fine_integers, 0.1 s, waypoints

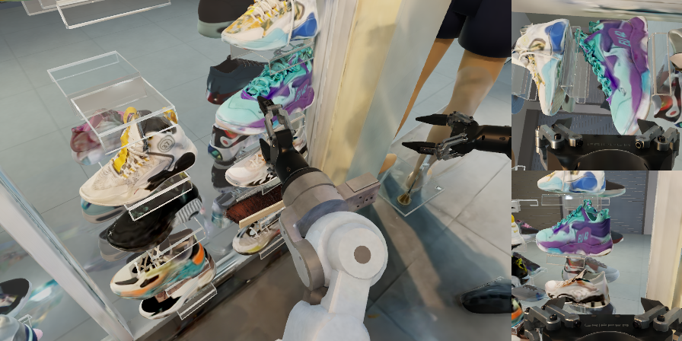R 418 -324 748, 92 28 -28, 29 -96 -1, 103. L 575 -45 816, 94 -33 -2, -4 -4 -100, 93. Camera 212 261 1159, 55 -45 -71, -63 -78 0
41751,-32407,74804,-23544,-3360,-17549,10340,57511,-4474,81600,-10862,14558,-14745,9349

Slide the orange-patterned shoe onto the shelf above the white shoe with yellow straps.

41752,-32406,74806,-23543,-3360,-17549,10340,60036,-5520,90599,-10706,14532,-14968,9496
